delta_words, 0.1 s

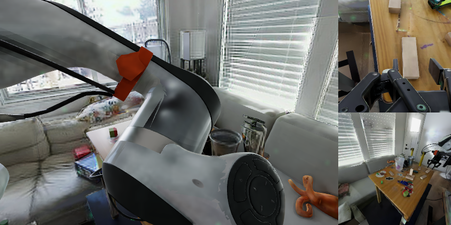R -30 372 337, -30 71 64, 91 0 42, 49. Camera 416, -1 39 92, 100 4 0

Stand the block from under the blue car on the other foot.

R left 2 down 9 away 3 tipaway 0 close 1
